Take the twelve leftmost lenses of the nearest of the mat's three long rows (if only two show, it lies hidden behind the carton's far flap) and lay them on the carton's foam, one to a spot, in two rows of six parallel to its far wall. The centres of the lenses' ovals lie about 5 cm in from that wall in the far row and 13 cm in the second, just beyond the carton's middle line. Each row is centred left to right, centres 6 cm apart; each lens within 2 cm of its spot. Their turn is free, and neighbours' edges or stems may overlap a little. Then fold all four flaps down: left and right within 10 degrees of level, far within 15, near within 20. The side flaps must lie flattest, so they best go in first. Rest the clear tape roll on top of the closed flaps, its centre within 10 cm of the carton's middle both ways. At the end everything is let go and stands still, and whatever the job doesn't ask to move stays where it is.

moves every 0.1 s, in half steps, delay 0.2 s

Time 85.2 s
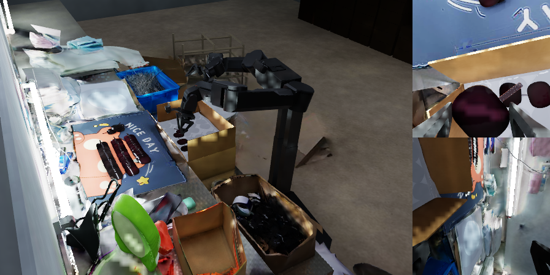C534 R476721701413537467465407488099e513722794 L473748622476593471467520592056e528677588

L534612510503504492500
L520580501
L511550498
L510536496
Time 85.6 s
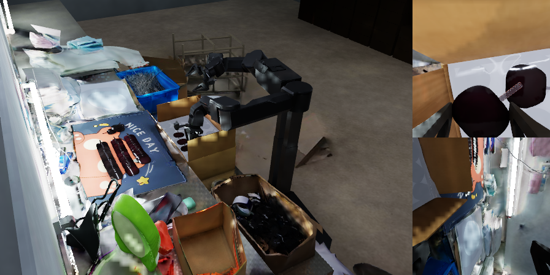C534 R476721701413537467465407488099e513722794 L479771624480594472470521593056e524694587

L506530497
L504526499
L501518499503498497514
L500512497501498499507
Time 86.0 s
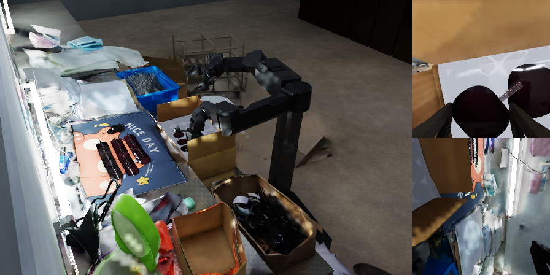C534 R476721701413537467465407488099e513722794 L480776624480594472471521593056e524699587

L499506493
L502506496
L502506496
L500506497
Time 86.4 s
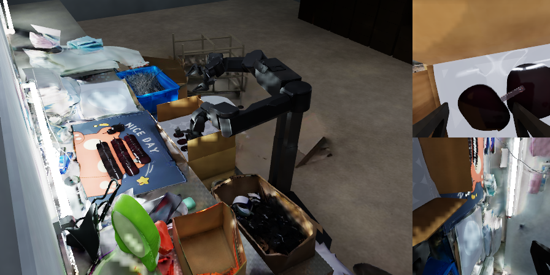C534 R476721701413537467465407488099e513722794 L480777625480594473471521593064e524700587

L500506497
L500504497
hold
hold
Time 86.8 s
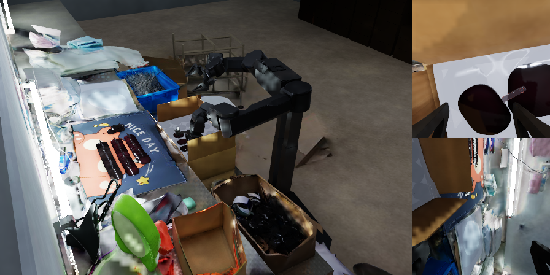C534 R476721701413537467465407488099e513722794 L481777624481594473471521593064e524700587

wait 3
L499476501
L497450503
L487400509
L477360516
L443350515505516512500
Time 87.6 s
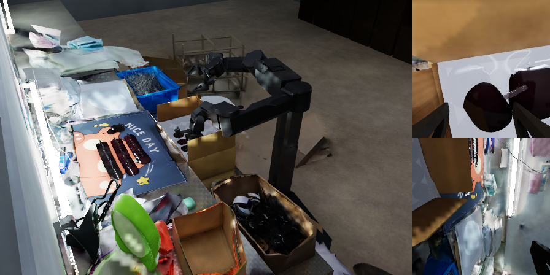C534 R476721701413537467465407488099e513722794 L481771624484595473469521593064e525693587

L424366512511528515500
L396416476517530522507
L375456446524536527507
L372492422529532522509
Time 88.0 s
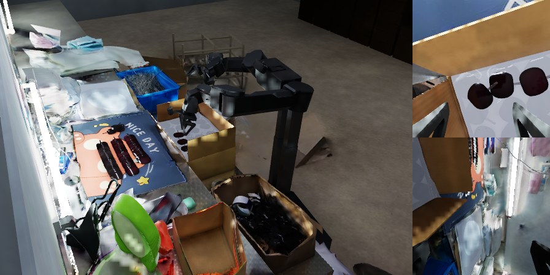C534 R476721701413537467465407488099e513722794 L465745629469594488490509599066e529678585

L370508429529534522505
L374538437525528521506
L377564431521518516500
L406596442511504506500
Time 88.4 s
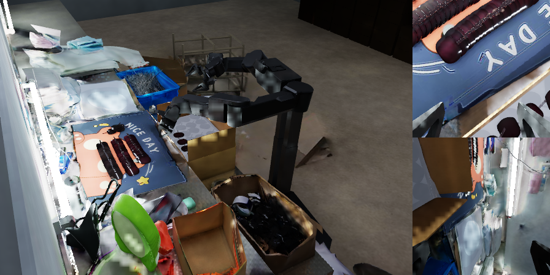C534 R476721701413537467465407488099e513722794 L440746618454587520522489597075e530686580

L426608470503496503500
L454586494
L466566493
L479538495
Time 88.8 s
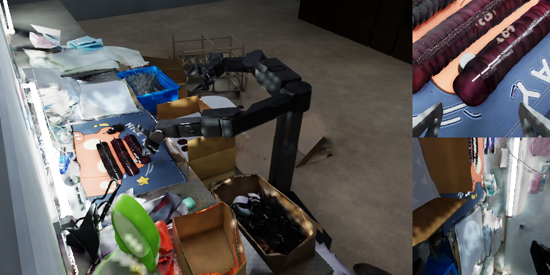C534 R476721701413537467465407488099e513722794 L426767609453584527525484595077e524701587

L486528499
L494514514
L496506520
L496498525
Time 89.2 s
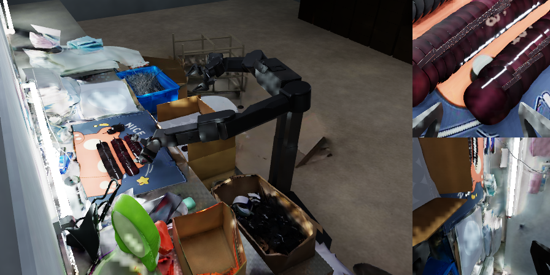C534 R476721701413537467465407488099e513722794 L424773605451584525522484596077e521707593

L496496525
L496498525
L496496520
L497496511
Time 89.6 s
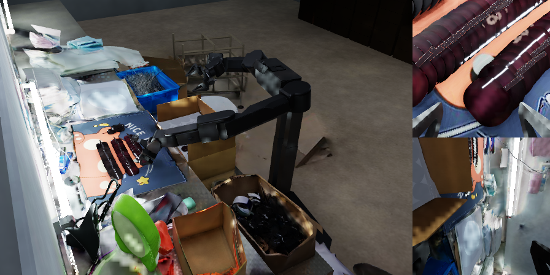C534 R476721701413537467465407488099e513722794 L424774607452584525524484596077e520707594

L499496501
hold
hold
L500510500
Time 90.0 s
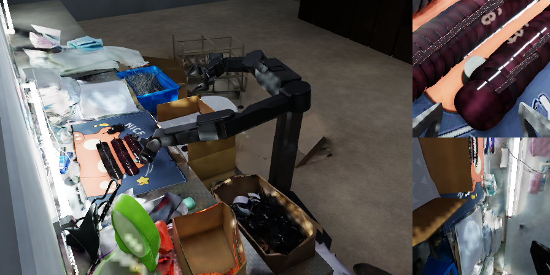C534 R476721701413537467465407488099e513722794 L424774608452584526524485596077e520708595

L499518499499498499500
L497522500
L501528501
L504524499500500497496
L504514496
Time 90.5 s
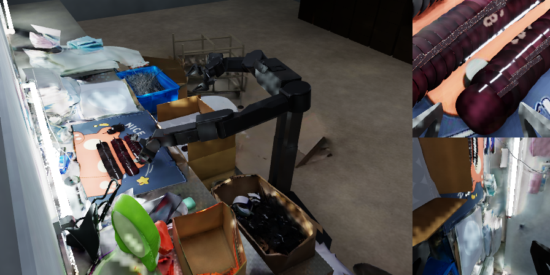C534 R476721701413537467465407488099e513722794 L423776609452584525524485596076e519709597

L500506497500498500494
L503506500500500500494
L503508500500500500494
L503508500500500500494
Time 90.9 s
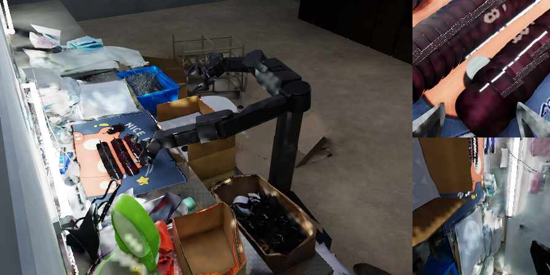C534 R476721701413537467465407488099e513722794 L423777608452584524523486596069e519710597

L503506500500500500494
L504506502501500499494
L504506504501502499494
L501504504500502500494
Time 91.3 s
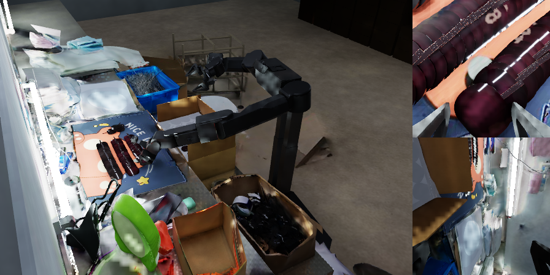C534 R476721701413537467465407488099e513722794 L423777608452584524523486596060e519710597

L501504501500500500494
L503504497500500500494
L501504501501500499495
L503504500501500499507
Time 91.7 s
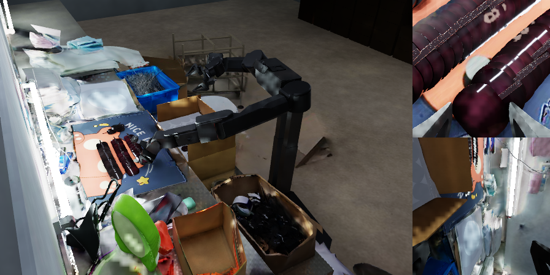C534 R476721701413537467465407488099e513722794 L423777608451584524524486596057e519710597

L500492492500498500500
L498480486500498503500
L492464483498500504500
L488446478498500507500
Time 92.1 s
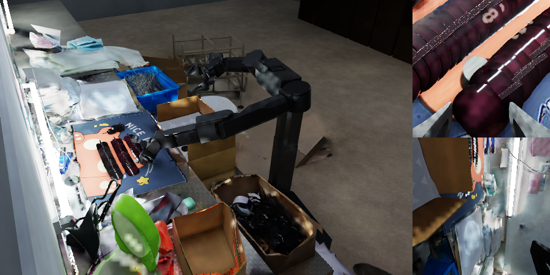C534 R476721701413537467465407488099e513722794 L423777609452584525524486596057e519709597

L483442478497498508500
L480436478497498511500
L484452485497500508500
L492470491
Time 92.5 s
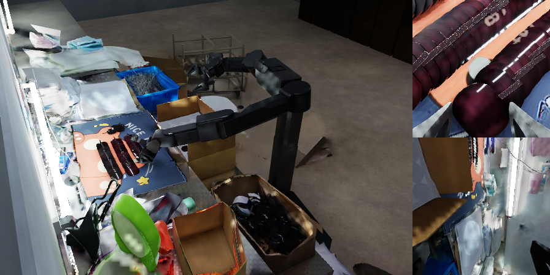C534 R476721701413537467465407488099e513722794 L422772606450583523524487596057e519708595

L493478490
L493478490
L493478490
L493478490
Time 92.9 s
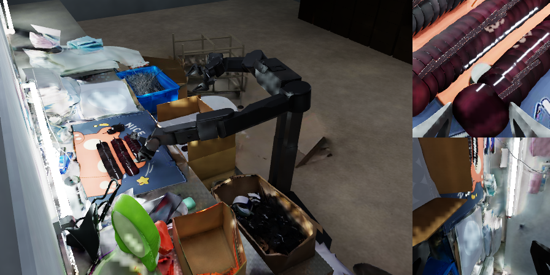C534 R476721701413537467465407488099e513722794 L422771607449583524525488596057e519706595

L495484491
L499494493
L502500496
hold
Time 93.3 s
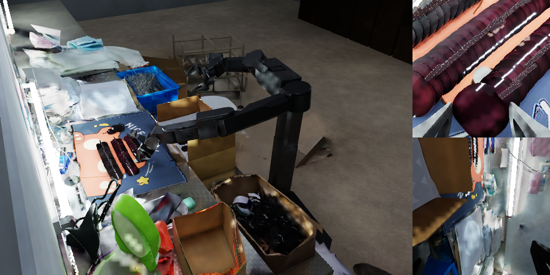C534 R476721701413537467465407488099e513722794 L421768606448582523525489596057e520705595

hold
L500500508
L500500508
L498500507
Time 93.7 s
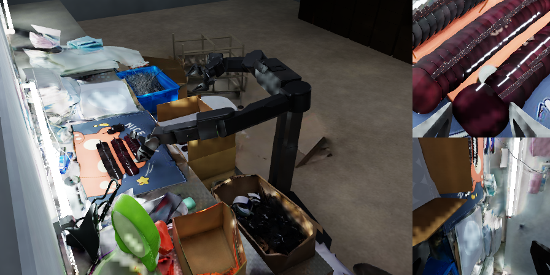C534 R476721701413537467465407488099e513722794 L421768605448582523524489596057e520705594

L498500507
L498500504
hold
L511476509500500500508
L523452514
L547404530
L561380537
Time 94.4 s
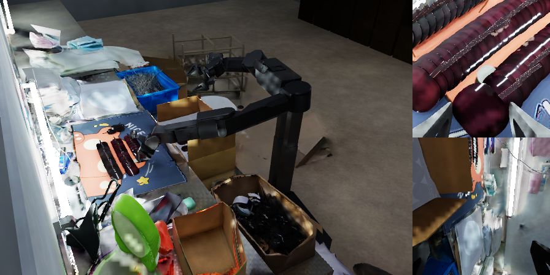C534 R476721701413537467465407488099e513722794 L423765606448583521523490597057e522700590

L578392585501508499500
L585420625497508497500
L595468663493514493500
L595496668491514490500
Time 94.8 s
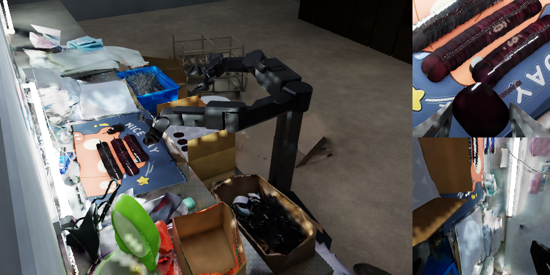C534 R476721701413537467465407488099e513722794 L434744613447583515517494598057e529687580

L590506670491512490500
L589504674489512491500
L591510664488512490500
L589512657488510490500
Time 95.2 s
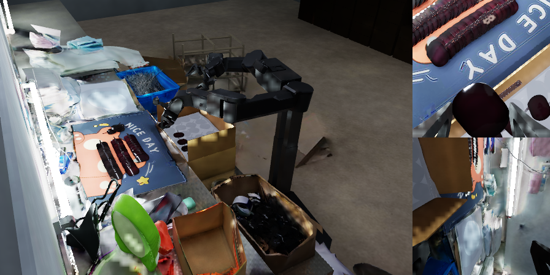C534 R476721701413537467465407488099e513722794 L451743641452587508517500598057e527680588

L589548635490508493500
L588582617495508494500
L584618580499506490500
L580640557502506487500
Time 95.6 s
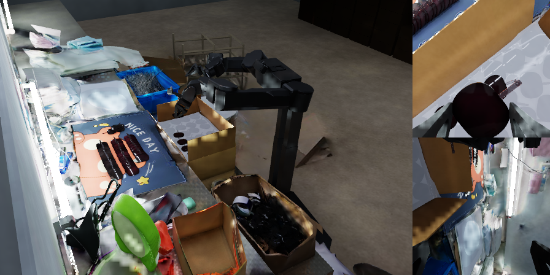C534 R476721701413537467465407488099e513722794 L465748665452588501518509598057e520682603

L562618535500504492500
L551596526500504494500
L533564521502504496500
L525550515500504494500
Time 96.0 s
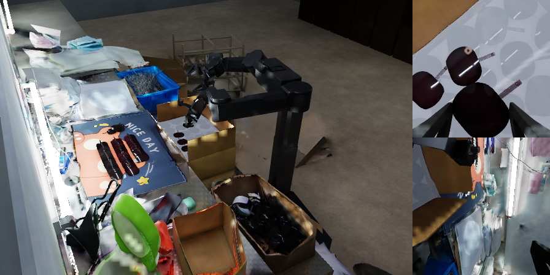C534 R476721701413537467465407488099e513722794 L475770672455589502519507598057e515697608

L512536510
L509532510
L508526509500502497514
L506518503500500497507
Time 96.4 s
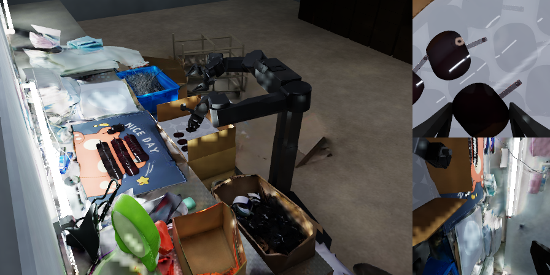C534 R476721701413537467465407488099e513722794 L478776674456590503521507598057e515703609

L501512501
L501510501
L501512501
L501510501
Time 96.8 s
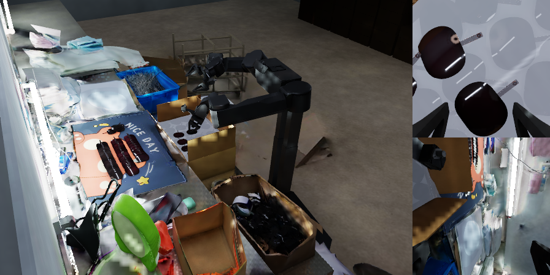C534 R476721701413537467465407488099e513722794 L478777674457590504521506597064e515704609

L501510501
L500506503
hold
hold
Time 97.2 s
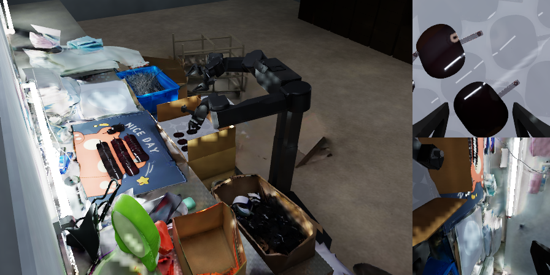C534 R476721701413537467465407488099e513722794 L478778674457590503521506598064e515705609

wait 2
L499478499
L494456497
L475416488
L454380480
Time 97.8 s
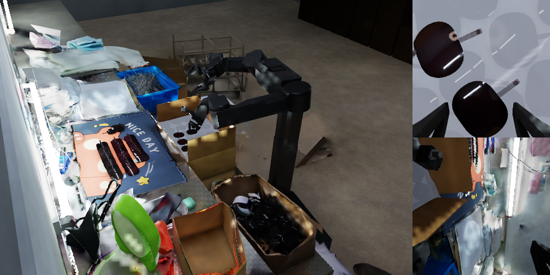C534 R476721701413537467465407488099e513722794 L479777673459591502521507598064e515701609

L434360463501498507500
L426362443503494506500
L412388410508492506500
L406412391514492509500
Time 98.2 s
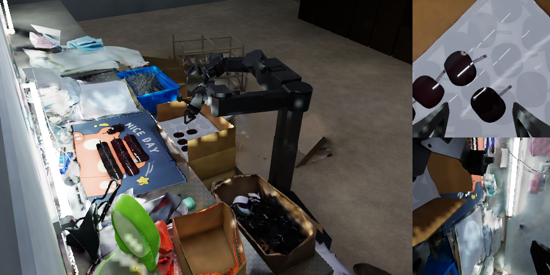C534 R476721701413537467465407488099e513722794 L470756671459591504526507596064e518687605

L404452363515488508506
L407474360515490508506
L410486357517490506507
L411498356518490505505
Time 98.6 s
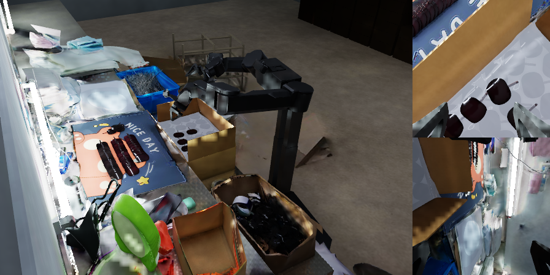C534 R476721701413537467465407488099e513722794 L453744652455588514527499596069e524681592

L410504355518490505506
L407504354517488506505
L412538372514486506500
L419572387510486505500
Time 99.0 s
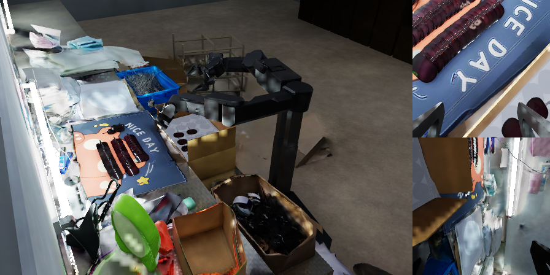C534 R476721701413537467465407488099e513722794 L437746630453584525529488595075e526688585

L438598424506488500500
L451598461501492499500
L465572480
L470554473499492501500
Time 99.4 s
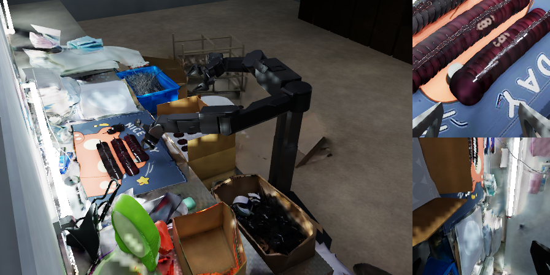C534 R476721701413537467465407488099e513722794 L425763616451582528527484595076e522700589

L483536470499492501500
L493528474500492500500
L498512489
L499502496
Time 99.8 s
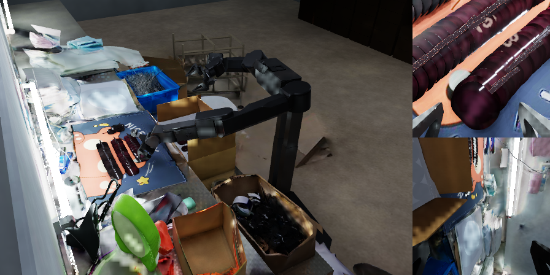C534 R476721701413537467465407488099e513722794 L421773613450582526524484596076e519707598

L499496501
L497496503
L497496503
L499496501
hold
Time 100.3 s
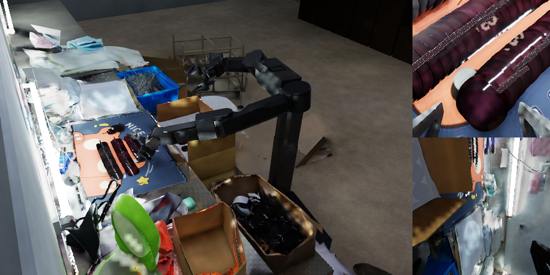C534 R476721701413537467465407488099e513722794 L421773612449582526523484596076e518708598

hold
L500496497
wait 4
L501508504
L503518503503502500500
L503522503
L502530493
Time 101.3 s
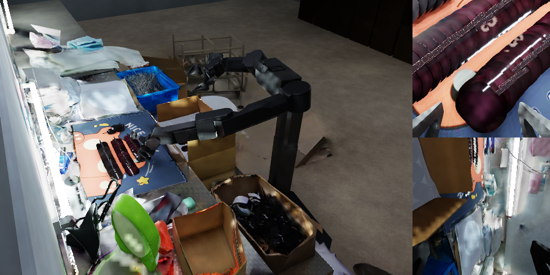C534 R476721701413537467465407488099e513722794 L421773613449582527525484595076e518709599

L499522496499496499496
L499512501
L500506503499500499494
L500508503499502499494
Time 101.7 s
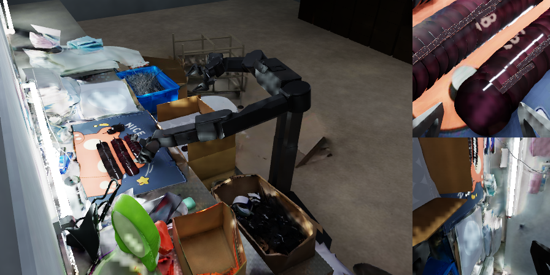C534 R476721701413537467465407488099e513722794 L421776612449582527524483596072e518710600

L499508501499500499494
L499508499499498499494
L501510499500498500494
L503506497500500500494
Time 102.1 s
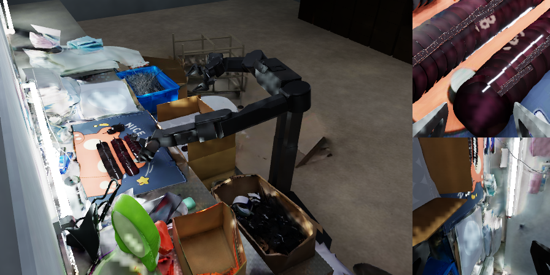C534 R476721701413537467465407488099e513722794 L421776613449582527524483596064e518711601

L504504502499502499494
L503504500500500500494
L503504500500500500494
L503504503501502499495
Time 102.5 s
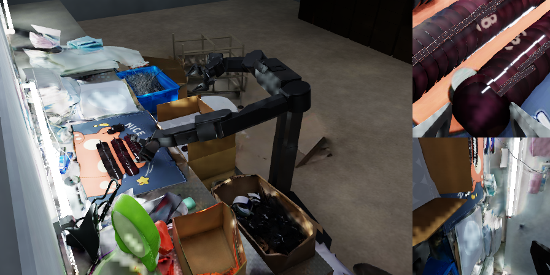C534 R476721701413537467465407488099e513722794 L420777612449582526523484596057e518711601

L503504503501502499495
L499492490499498501507
L498480483
L495464486498502504500
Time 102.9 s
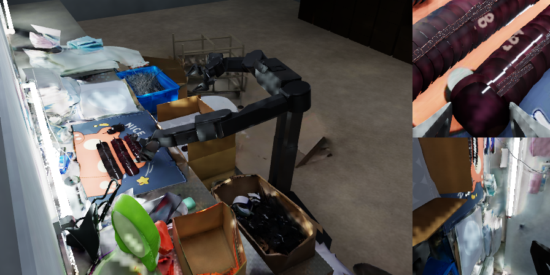C534 R476721701413537467465407488099e513722794 L420777613449582527524484596057e518711600

L485448481497500508500
L484442479497500508500
L481434482498500510500
L485450487500500508500
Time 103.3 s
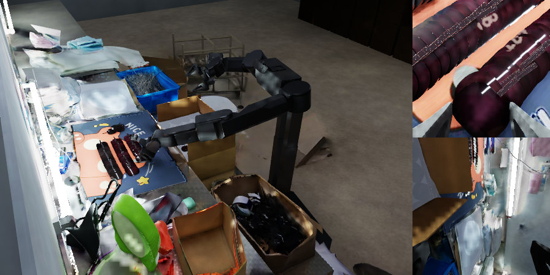C534 R476721701413537467465407488099e513722794 L420774611448582526524485596057e518709599

L493470493
L495478494
L494478497
L493478495
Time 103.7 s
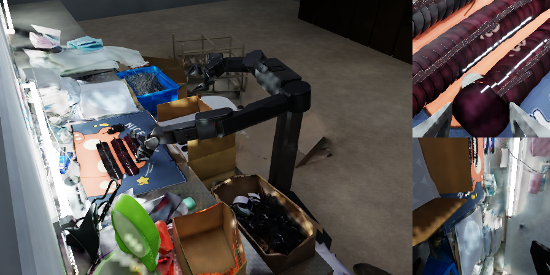C534 R476721701413537467465407488099e513722794 L420771610447581525524486596057e518707598

L493478495
L493478493
L495482494
L496492493
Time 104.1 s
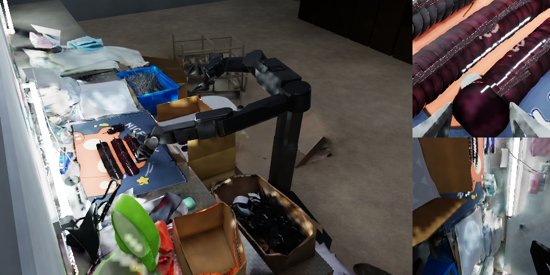C534 R476721701413537467465407488099e513722794 L419769610446580526525486596057e518707598

L499498496
hold
hold
L510478505500500500508
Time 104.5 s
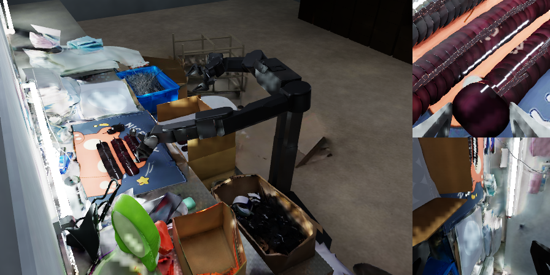C534 R476721701413537467465407488099e513722794 L419768609446580524523487596057e520704594

L521454511
L544410533501506501500
L558384555501508501500
L585390596499516499500
L601414616494514497500
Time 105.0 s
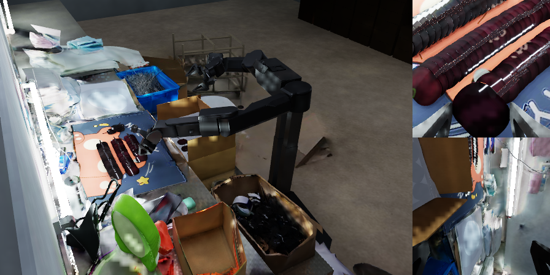C534 R476721701413537467465407488099e513722794 L425755607445581520518488598057e525696586

L619462638492516491500
L627494641488516487500
L630508639485514487500
L629510634482514486500
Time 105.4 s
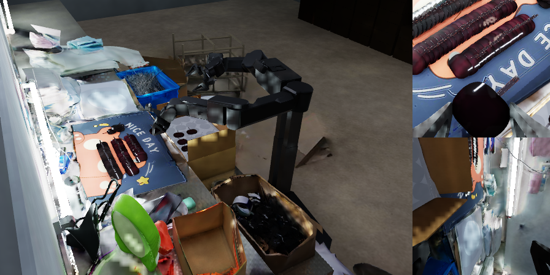C534 R476721701413537467465407488099e513722794 L443742625447584514517494598057e531683579

L628518640482516486500
L628528640484516488500
L620570616488514490500
L606600595493514493500
